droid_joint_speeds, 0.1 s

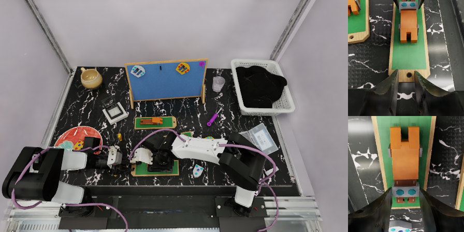R joints 61 105 67 -39 -7 -29, 162 -4 32, 1 25 -97, 100 2 2, 37. L joints -3 85 14 -2 73 73, 163 144 26, 3 -96 -28, -100 -3 -3, 22. Camera -124 -21 889, 54 -2 -84, 0 -100 2

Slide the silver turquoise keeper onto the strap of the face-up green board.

[0.00, -0.01, -0.01, 0.01, -0.01, 0.01, 0.69, -0.01, -0.03, -0.01, 0.02, 0.00, -0.04, 0.74]
